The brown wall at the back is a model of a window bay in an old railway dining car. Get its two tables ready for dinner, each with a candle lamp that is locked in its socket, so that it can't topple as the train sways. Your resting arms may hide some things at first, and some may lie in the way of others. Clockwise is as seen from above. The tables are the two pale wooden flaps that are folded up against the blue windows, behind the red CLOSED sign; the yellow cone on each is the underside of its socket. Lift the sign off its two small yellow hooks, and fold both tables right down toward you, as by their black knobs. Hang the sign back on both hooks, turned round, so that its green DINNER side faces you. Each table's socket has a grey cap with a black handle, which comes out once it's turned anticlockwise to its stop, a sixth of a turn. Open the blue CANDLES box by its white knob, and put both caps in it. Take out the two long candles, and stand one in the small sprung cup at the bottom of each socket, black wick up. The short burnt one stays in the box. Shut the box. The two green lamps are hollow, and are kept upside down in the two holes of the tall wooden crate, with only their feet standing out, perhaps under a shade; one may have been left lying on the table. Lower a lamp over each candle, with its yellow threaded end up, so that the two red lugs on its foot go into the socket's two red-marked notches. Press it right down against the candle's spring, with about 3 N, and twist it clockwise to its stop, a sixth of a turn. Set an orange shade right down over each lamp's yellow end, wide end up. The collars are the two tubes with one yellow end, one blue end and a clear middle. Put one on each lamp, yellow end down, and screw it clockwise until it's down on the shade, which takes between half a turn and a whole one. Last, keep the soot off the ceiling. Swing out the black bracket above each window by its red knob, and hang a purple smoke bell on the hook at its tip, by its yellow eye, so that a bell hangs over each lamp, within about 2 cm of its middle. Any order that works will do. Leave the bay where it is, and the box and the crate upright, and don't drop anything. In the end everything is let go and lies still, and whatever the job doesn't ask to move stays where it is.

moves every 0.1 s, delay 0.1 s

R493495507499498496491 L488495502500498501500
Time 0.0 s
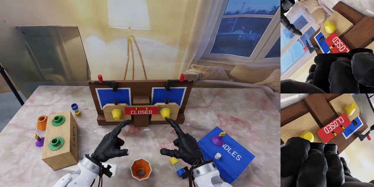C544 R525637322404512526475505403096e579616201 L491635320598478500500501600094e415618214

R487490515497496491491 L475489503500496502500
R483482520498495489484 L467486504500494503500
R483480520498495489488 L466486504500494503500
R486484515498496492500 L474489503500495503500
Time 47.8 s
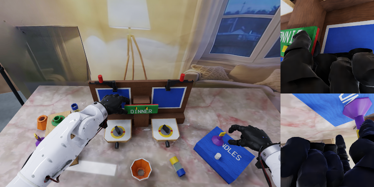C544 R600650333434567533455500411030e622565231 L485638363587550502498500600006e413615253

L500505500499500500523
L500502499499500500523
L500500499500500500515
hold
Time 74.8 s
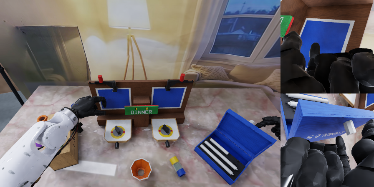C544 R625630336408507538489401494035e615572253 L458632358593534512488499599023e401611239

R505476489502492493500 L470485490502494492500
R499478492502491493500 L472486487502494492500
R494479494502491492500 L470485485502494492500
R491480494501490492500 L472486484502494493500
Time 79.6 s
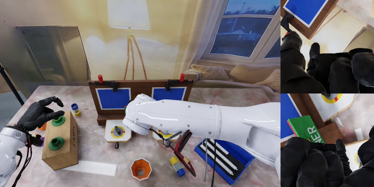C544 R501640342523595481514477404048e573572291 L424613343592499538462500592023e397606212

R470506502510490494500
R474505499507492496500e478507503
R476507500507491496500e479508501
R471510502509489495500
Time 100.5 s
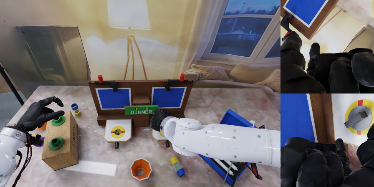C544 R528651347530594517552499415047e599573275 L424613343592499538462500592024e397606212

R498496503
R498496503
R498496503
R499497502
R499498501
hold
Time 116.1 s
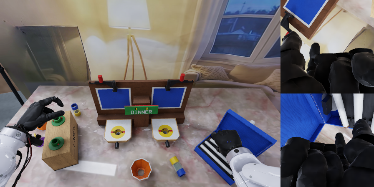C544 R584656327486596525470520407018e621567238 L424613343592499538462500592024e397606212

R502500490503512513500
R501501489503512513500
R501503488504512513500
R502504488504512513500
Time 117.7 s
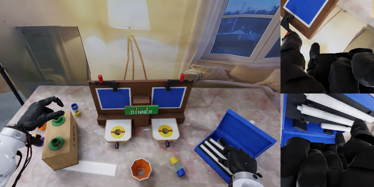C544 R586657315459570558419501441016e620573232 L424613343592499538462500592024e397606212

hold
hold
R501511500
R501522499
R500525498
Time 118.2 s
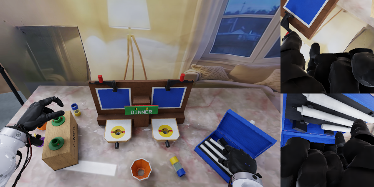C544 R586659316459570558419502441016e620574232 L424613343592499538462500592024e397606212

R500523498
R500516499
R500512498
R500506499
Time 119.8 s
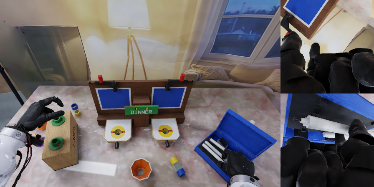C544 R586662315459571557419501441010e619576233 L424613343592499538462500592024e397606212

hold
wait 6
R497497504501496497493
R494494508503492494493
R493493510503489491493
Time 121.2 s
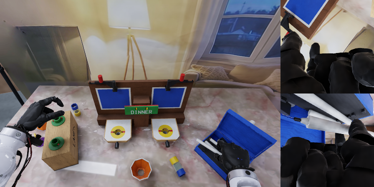C544 R581656321459575553437518425010e619574234 L424613343592499538462500592024e397606212

R488492511503486488493
R487493510502486488493
R486492510502487489493
R487492511502487488493
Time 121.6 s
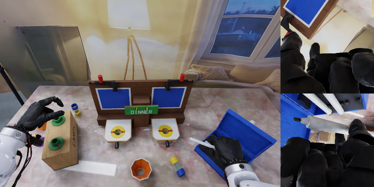C544 R575653325462580547458530414010e620572236 L424613343592499538462500592024e397606212

R487492511502487488493
R488492510502487488493
R489492510503487487493
R489491509503487487493
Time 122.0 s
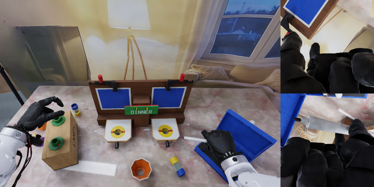C544 R569649330468585542482538409010e620571238 L424613343592499538462500592024e397606212

R489491509502487487493
R488491509503488487493
R488491509503488487493
R486492507503488487493
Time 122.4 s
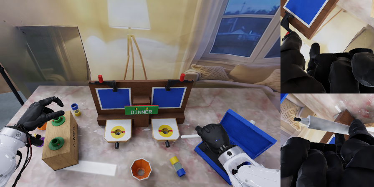C544 R565646333478589540507542410010e620569239 L424613343592499538462500592024e397606212

R484491508503488487493
R482491507503487487493
R482491507503488487493
R481492506503489486493
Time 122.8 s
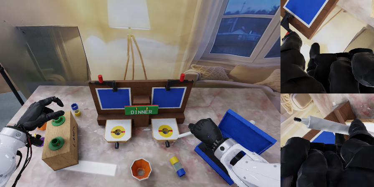C544 R559642336489591540532541415010e620568241 L424613343592499538462500592024e397606212

R479492506503488486493e498504506
R479492507503488486493e497505507
R480492508504490486493
R479493507504490486493
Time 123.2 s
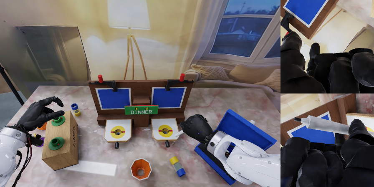C544 R552640339502591542554535423010e619568244 L424613343592499538462500592024e397606212

R478492508505490486493
R479495508505490485493
R478497508505490486493
R478499508504490486493
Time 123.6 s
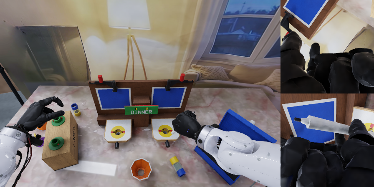C544 R544637343515586549570525434010e617569250 L424613343592499538462500592024e397606212

R479501508504490485493
R481503508504491486493
R484504507503493488493
R487504505502494490493
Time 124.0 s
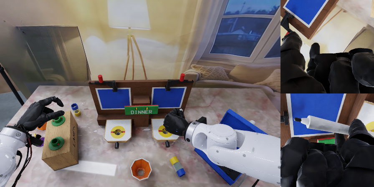C544 R537638346525579556582512445010e613570257 L424613343592499538462500592024e397606212

R492502503501496495493
R494503503501497496493
R494504503501497495493
R492504502501497494493
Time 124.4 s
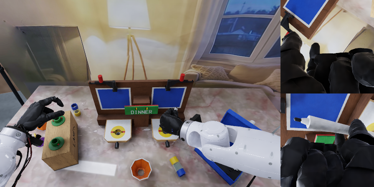C544 R534639348529576559586506450010e611571261 L424613343592499538462500592024e397606212

R493503502501497494493
R492504502501497495493
R493504503501497495493
R496503501500498497493
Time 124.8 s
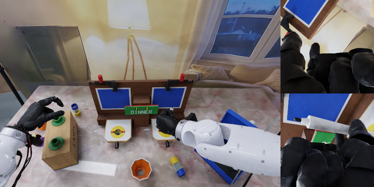C544 R531640349532573561588500453010e609571264 L424613343592499538462500592024e397606212

Re499504499
hold
hold
hold
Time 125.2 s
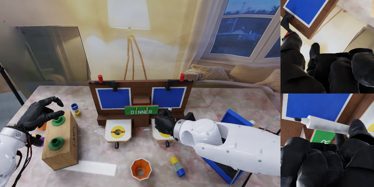C544 R530640349533572561589498454010e608572264 L424613343592499538462500592024e397606212

hold
R500507500
R500513500499502499493
R500516498
R498515498
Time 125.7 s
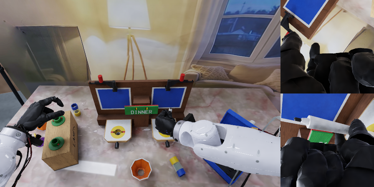C544 R531643349534572560588497453010e608573265 L424613343592499538462500592024e397606212

R499512499
R499510499
R499508499
R498507499
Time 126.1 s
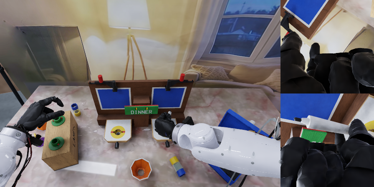C544 R531647349535572560588497452010e606575266 L424613343592499538462500592024e397606212

R498507499
R498508499
R499507498
R499507497
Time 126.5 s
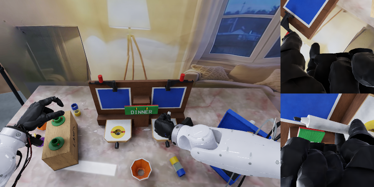C544 R531648350534572561588498453010e606576266 L424613343592499538462500592024e397606212

R500506496
R500506496
R500506496
R500506496
R501506497
R501506497
R501505496
R501505496
R500505496
R500505497
R500505497
R501505497
R501499497
R501492497
R501486498
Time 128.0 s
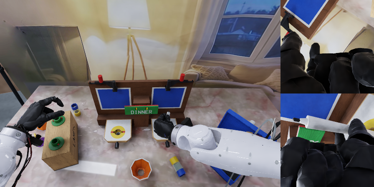C544 R530648349534572560588497453009e606576266 L424613343592499538462500592024e397606212

R499481501
R499479503
R499479503
R499486503
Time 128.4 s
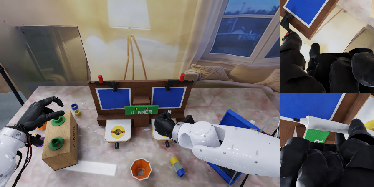C544 R531643348535573559588496453009e607574265 L424613343592499538462500592024e397606212

R499492502
R500496502
R500496502
R500497502
R500497502
R500497501
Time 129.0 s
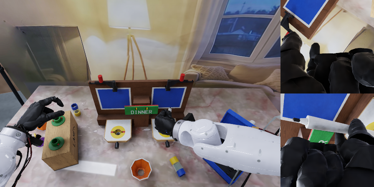C544 R531641349535572560588497453009e608573265 L424613343592499538462500592024e397606212

R499498501
hold
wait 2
R499506500500501502494
R498512500499502503494
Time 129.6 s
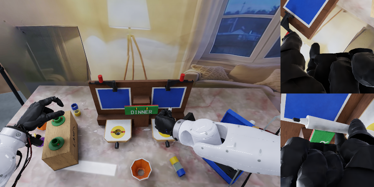C544 R531640349534572560588498453009e608573265 L424613343592499538462500592024e397606212

R499517498
R499516498
R500513498
R499511498
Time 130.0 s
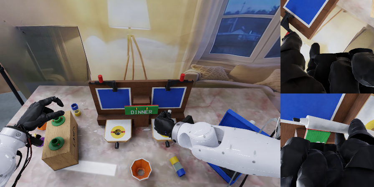C544 R530645349534573559587499451009e607575265 L424613343592499538462500592024e397606212

R499510498
R499508498
R500508498
R500509499
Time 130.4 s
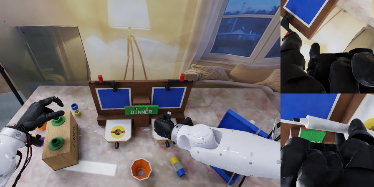C544 R530648349534573559587499451009e606576266 L424613343592499538462500592024e397606212

R500509498
R499506498
R499503498
R499502499
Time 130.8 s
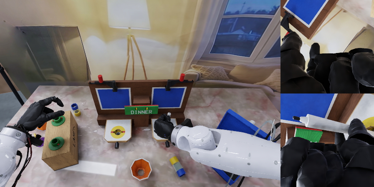C544 R530650349534574559587499451009e606577266 L424613343592499538462500592024e397606212

R499502499
R499502499
R499501498
R500501499
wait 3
R500503500
R500506500
R500508500
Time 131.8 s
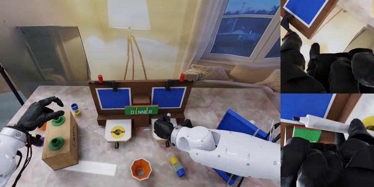C544 R530651349534574559587499451009e605577266 L424613343592499538462500592024e397606212

R500506500
R500503500500500500529
R500501500500500500529
R500501500500500500517
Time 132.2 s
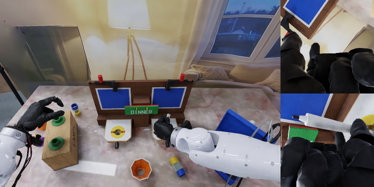C544 R530653349534574559587499451021e605578266 L424613343592499538462500592024e397606212

hold
hold
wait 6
R499495493
R499491487
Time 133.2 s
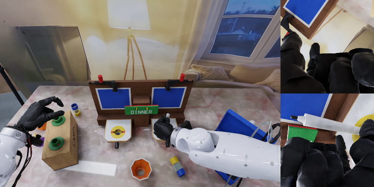C544 R530652348534574559587499451031e605578266 L424613343592499538462500592024e397606212

R498484477
R498479472
R502486478499504506500
R509496487498509511500
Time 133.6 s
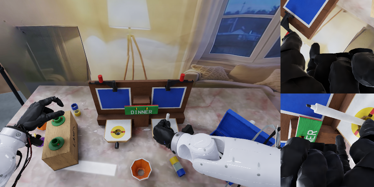C544 R529647340533574558587501450031e609576262 L424613343592499538462500592024e397606212

R517504492498512513500
R518504492498513513500
R521505493497514513495
R520504494497513513495
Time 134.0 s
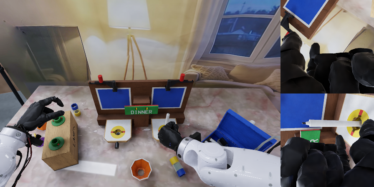C544 R534647336527581552576515437031e612576256 L424613343592499538462500592024e397606212

R521505496498513513500
R520505497498513513500
R520505497498513513500
R521504498498513513500
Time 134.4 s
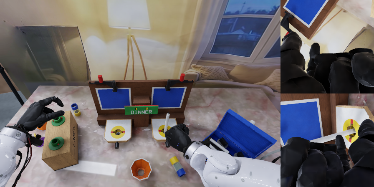C544 R541649334519587545559527423029e614577251 L424613343592499538462500592024e397606212

R521505498498513513494
R520505499498513513494
R520505498498514513500
R521504498499514513500
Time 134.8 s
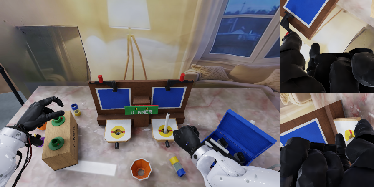C544 R549651333509591540537535414022e615577247 L424613343592499538462500592024e397606212

R520504498499513513500e503504486
R521504498499513512500e503505486
R522504496499514513494
R522504495498513513494
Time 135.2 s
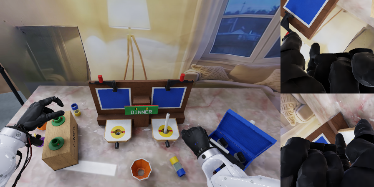C544 R556652332499592539512539409021e616579243 L424613343592499538462500592024e397606212

R522504495498513513500
R522503496499513513500
R521503494499513513500
R522502494499513513500
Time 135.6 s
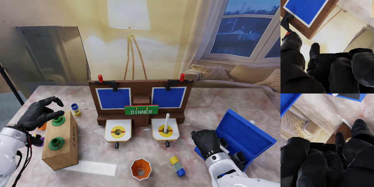C544 R564654330487591539487537408016e617579238 L424613343592499538462500592024e397606212

R521502493500513513500e502503483
R522502493500513513500e502503482
R523504492499513513500
R523502492499513513500
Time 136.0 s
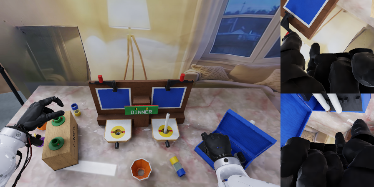C544 R572655327477588542463532413016e618579233 L424613343592499538462500592024e397606212

R523501492499513513500
R523501492500512513500
R523501492500512513500
R524502491500513513500
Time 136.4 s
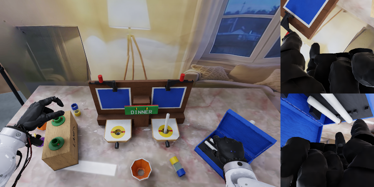C544 R581656324468582547441521422016e619578228 L424613343592499538462500592024e397606212

R522501492500512512500
R518501492500509510500
R515500494500507508500
R509500497500504504500
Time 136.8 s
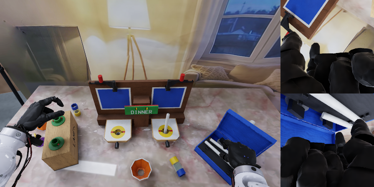C544 R589656320462576552427510432016e619576226 L424613343592499538462500592024e397606212

R507499498500503503500
R507500497500504504500
R508500497501504504500
R507500497501504504500
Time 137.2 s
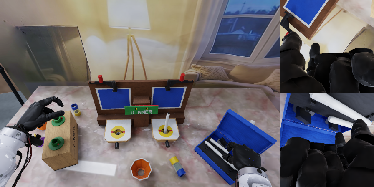C544 R592657318460574555423506436016e620574225 L424613343592499538462500592024e397606212

R508500497500504504500
R508499497500504504500
R506498498500502502500
R502499500
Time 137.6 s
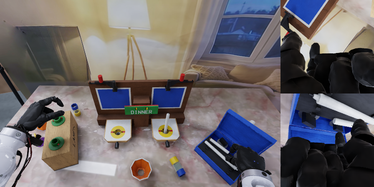C544 R594657317459571557419502441016e620573224 L424613343592499538462500592024e397606212

hold
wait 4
R501510500
R501521500
R500525498
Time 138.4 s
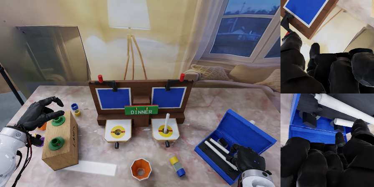C544 R595659317459571558420502441016e620574224 L424613343592499538462500592024e397606212

R500522498
R500516499
R500513499
R499506500
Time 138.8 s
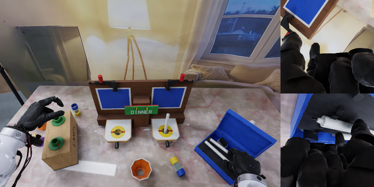C544 R595667317459571557419502441016e618581224 L424613343592499538462500592024e397606212

R499503499
R499502499500501501484
R500502499500501501484
R501502498499500500493
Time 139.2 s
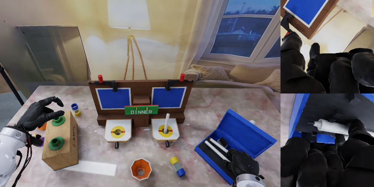C544 R594667317459570558419502441010e617582224 L424613343592499538462500592024e397606212

R501502498499500500493
R501503498499500500493
R501499498
R501495498
R501484499
R500474500
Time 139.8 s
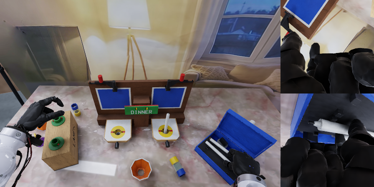C544 R595666317459571557419501441010e618580224 L424613343592499538462500592024e397606212

R499481501
R499493501
hold
hold
